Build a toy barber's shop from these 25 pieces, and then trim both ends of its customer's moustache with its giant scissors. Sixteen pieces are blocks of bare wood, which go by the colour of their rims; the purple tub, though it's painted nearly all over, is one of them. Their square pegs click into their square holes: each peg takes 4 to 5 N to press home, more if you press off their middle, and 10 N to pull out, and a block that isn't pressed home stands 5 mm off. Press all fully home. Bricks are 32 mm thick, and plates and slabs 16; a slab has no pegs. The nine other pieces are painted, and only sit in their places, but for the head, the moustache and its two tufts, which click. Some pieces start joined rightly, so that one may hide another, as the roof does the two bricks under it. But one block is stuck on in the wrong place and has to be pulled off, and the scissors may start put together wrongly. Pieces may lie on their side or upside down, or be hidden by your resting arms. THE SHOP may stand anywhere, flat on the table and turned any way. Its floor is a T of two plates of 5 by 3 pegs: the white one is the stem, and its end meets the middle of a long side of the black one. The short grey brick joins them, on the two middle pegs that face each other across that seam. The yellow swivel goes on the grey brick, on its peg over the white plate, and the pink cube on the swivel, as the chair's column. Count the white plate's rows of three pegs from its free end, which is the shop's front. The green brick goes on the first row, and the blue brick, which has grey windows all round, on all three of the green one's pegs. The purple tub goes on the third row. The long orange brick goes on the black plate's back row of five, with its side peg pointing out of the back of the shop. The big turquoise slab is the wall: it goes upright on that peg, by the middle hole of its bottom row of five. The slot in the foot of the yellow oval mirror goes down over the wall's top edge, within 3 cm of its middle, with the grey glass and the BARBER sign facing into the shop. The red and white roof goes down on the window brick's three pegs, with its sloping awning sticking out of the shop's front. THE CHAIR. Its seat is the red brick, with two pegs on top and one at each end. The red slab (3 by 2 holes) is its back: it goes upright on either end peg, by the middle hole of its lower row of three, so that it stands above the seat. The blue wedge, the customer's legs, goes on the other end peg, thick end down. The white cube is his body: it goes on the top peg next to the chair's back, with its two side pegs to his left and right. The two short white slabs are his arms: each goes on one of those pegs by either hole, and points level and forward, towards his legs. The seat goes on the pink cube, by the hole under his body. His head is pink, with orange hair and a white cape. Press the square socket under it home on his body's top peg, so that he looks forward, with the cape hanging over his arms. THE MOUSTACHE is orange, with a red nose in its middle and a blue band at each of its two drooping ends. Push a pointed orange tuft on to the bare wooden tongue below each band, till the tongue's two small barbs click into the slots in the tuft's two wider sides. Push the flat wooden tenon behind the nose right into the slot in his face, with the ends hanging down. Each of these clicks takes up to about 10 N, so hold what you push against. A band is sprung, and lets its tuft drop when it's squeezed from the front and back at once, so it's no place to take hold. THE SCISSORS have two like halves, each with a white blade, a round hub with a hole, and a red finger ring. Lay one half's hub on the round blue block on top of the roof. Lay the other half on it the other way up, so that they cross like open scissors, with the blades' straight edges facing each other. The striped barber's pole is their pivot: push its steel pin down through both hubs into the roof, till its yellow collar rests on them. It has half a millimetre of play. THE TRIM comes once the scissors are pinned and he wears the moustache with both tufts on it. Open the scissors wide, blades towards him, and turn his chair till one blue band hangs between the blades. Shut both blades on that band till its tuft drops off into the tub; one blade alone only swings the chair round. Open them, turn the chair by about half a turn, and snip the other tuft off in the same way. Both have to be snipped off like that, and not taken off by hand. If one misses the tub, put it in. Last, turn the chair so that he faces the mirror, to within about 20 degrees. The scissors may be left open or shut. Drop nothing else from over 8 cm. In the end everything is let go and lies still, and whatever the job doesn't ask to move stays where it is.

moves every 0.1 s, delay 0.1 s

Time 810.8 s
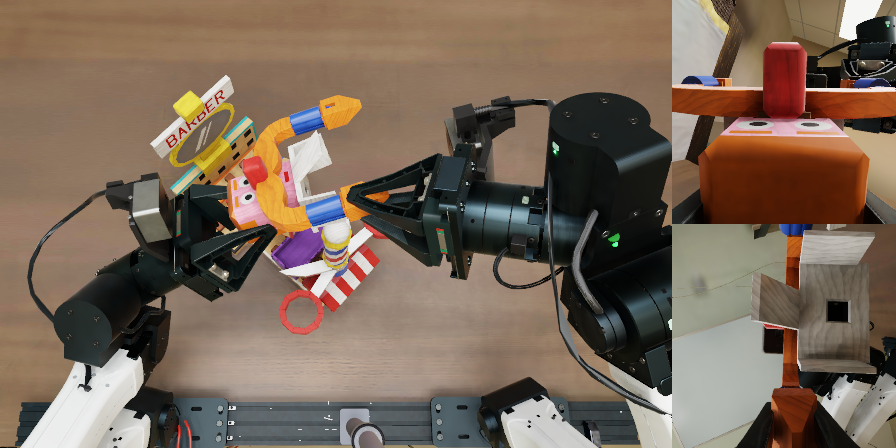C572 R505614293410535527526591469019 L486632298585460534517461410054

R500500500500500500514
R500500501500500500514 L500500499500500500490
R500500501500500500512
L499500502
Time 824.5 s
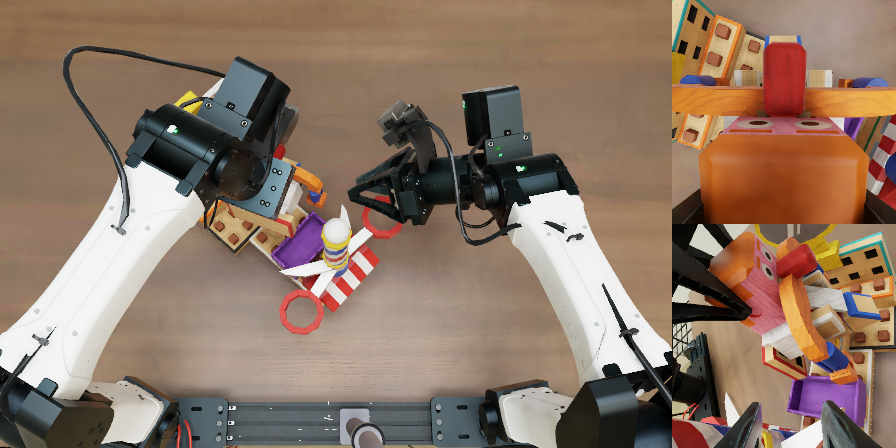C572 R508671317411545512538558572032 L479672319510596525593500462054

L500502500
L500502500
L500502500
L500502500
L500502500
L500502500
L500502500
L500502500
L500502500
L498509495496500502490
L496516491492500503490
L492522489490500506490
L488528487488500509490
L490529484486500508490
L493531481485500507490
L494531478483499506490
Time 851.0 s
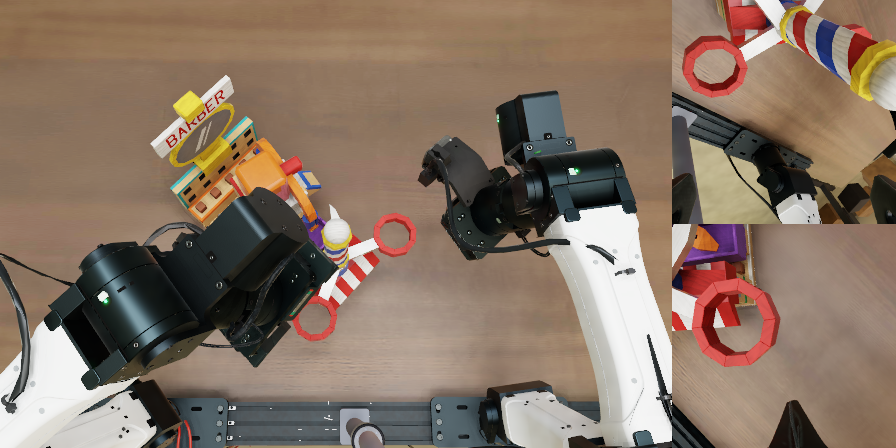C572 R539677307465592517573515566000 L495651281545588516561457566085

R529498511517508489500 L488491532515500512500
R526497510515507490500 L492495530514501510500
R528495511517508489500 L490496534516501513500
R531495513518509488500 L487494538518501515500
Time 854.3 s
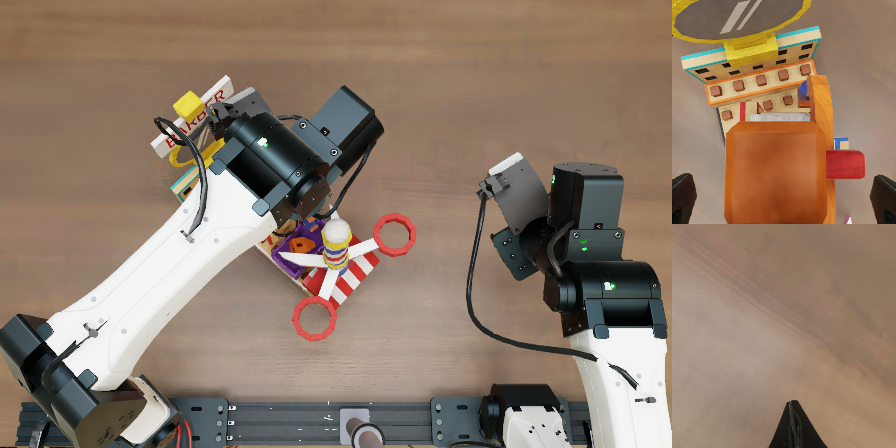C572 R562677310500581558584468545000 L481665321473586543584498555086

R501498501 L494499499
R501498501 L494499499
R501498501 L494499499
R500498501 L494499499
R500498501 L494499499
R500498501 L494499499
R501498501 L495499499
R501498501 L496499499
L497499499
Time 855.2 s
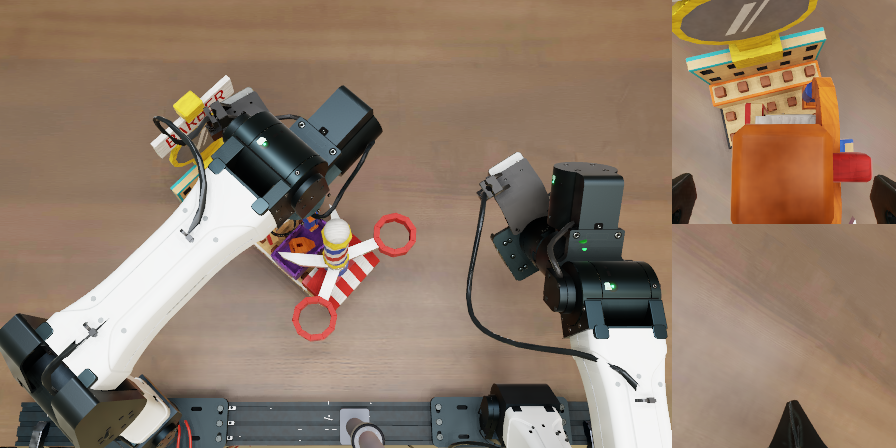C572 R562677310500581558584468545000 L480665321472586543583500555086

L498499500
L498499500
L498499500
L498499500
L498499500
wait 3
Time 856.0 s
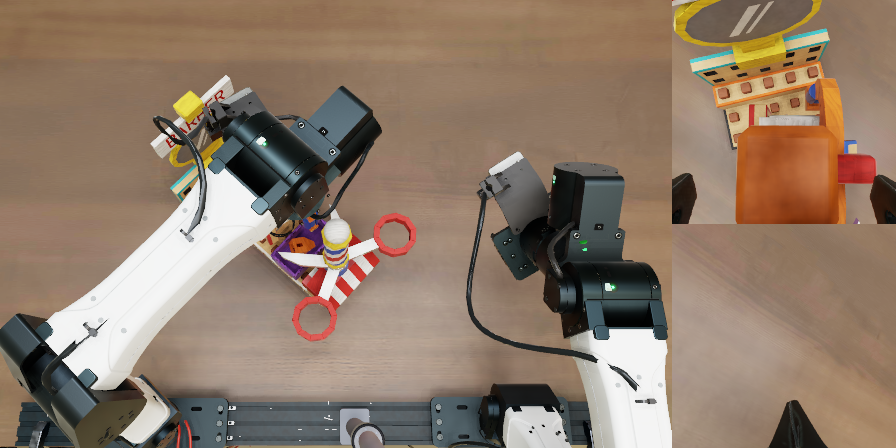C572 R562677311500581559583468545000 L479665320471586542583501556086

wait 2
L498503503500499498500
L494507505
L494512507
L496514506
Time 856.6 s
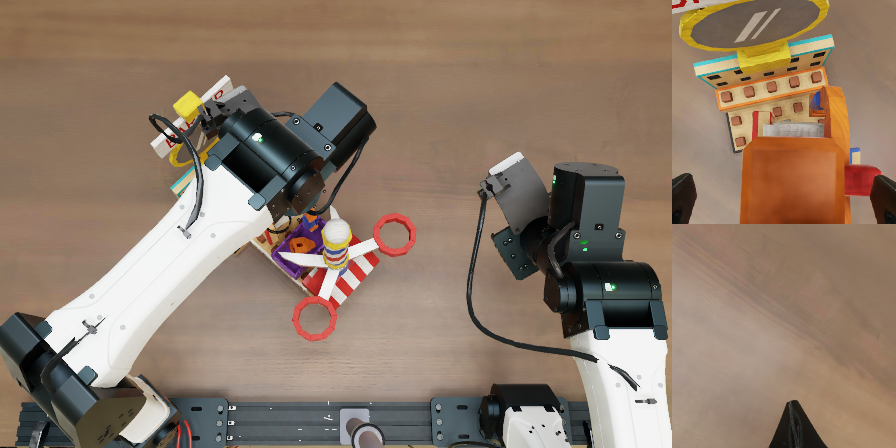C572 R562677311500581559583468545000 L477666322470586542582501558086

L500510505501502497500
L503504503501503497500
L503503503502503496500
L502503503501503497500
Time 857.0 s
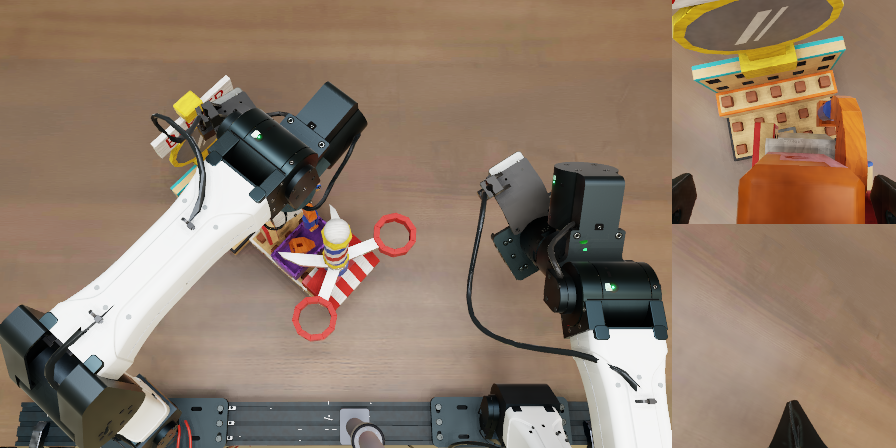C572 R562677311500581559583468545000 L476670323468586541581502558086

L501503501501502497500
L502500500501502497500
L503499499501502497500
L504501499500502498500
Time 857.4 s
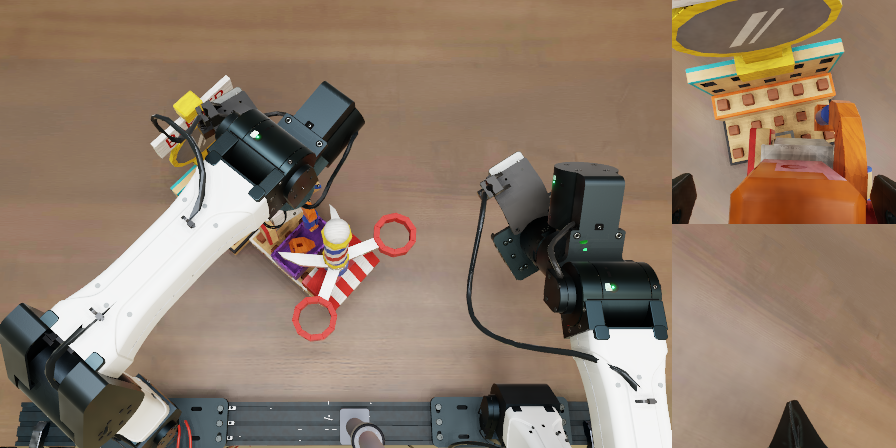C572 R562677311500581559583468545000 L476671324469586541581501558086

L504504499499502498500
L503504499499502499500
L503504498499502499500
L503504498498502499500
L503503498499502499500
L503503498499502499500
L503503498499502499500
L503503498499502499500
L503503498499502499500
L503503498499502499500
L503502499
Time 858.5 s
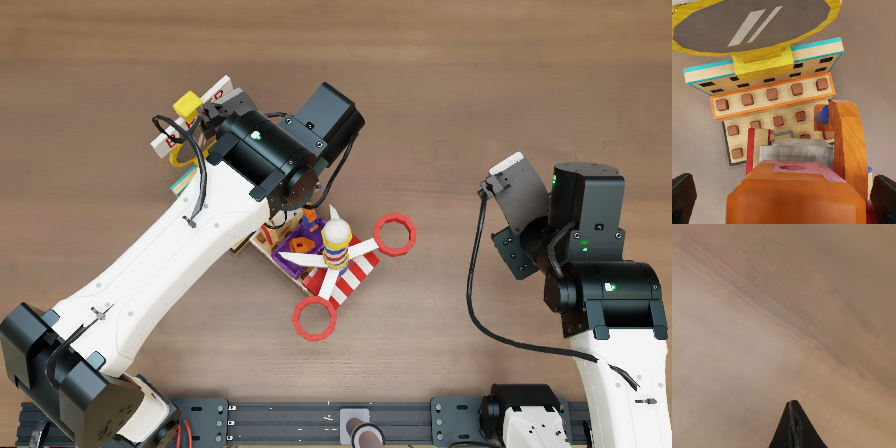C572 R562677311500581559583468545000 L476672324469586541581502558086

L503500499
L503499499
L503499499
L502499499
L502499499
L502499499
L503499499
L502499499
L502499499
L502499499
L502499499
L502499499
hold
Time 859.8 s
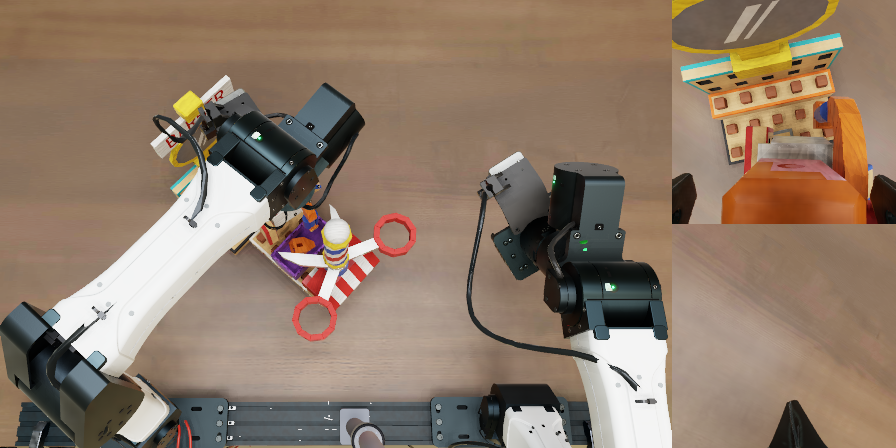C572 R562677311500581559583468545000 L476672324470586541582502557086

hold
hold
L500499500500500499495
L500499500500500499495
L500499500500500500495
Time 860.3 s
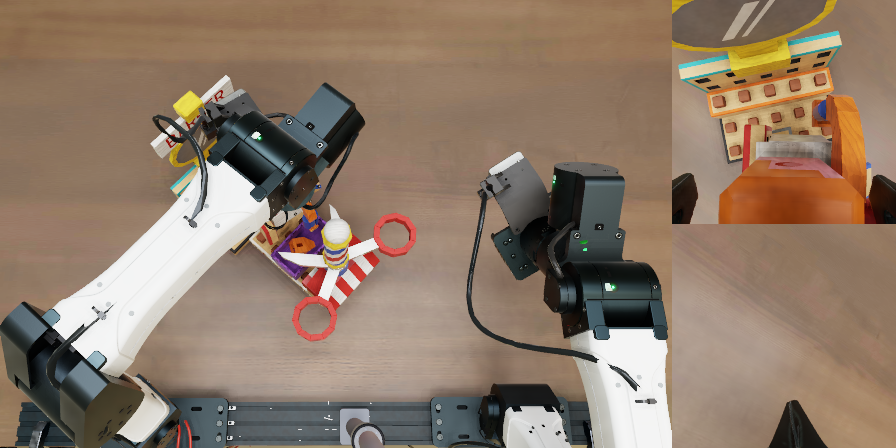C572 R562677311500581559583468545000 L476672324470586541582501557084

L500498499500501500495
L500498499500501500495
L499498500500500500495
L499498500501500500495
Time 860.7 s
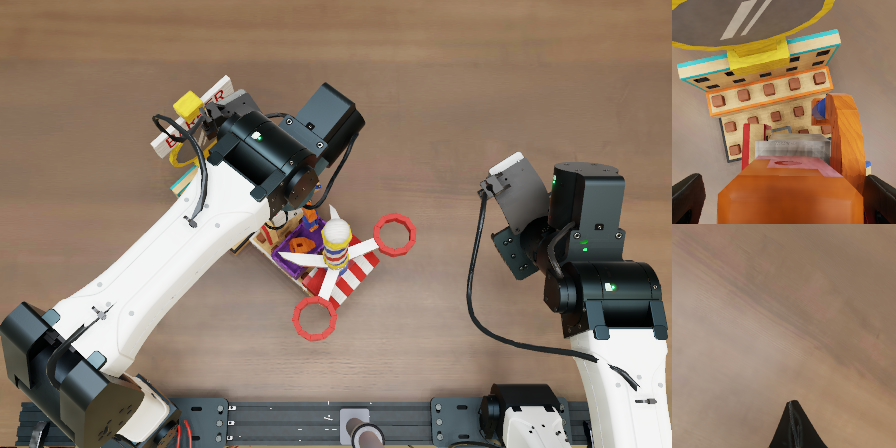C572 R562677311500581559583468545000 L477672324471586541582501557076

L499498500501500500495
L500498500501500500495
L499498500500500500495
L499498499500500500495
